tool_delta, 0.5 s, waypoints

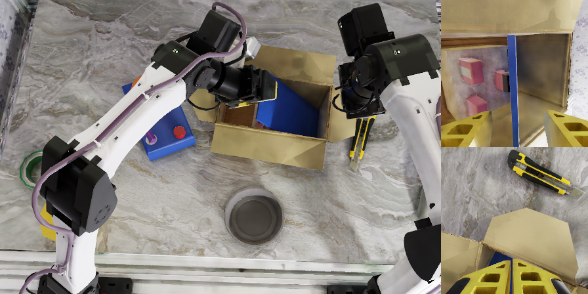R 237 711 363, 12 95 28, 9 27 -96, 0. L 67 747 384, 70 71 4, 71 -69 -15, 38. Camera 935, -2 94 35, 100 2 0

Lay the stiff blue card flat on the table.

R500499500499500499500 L502500503500501499501
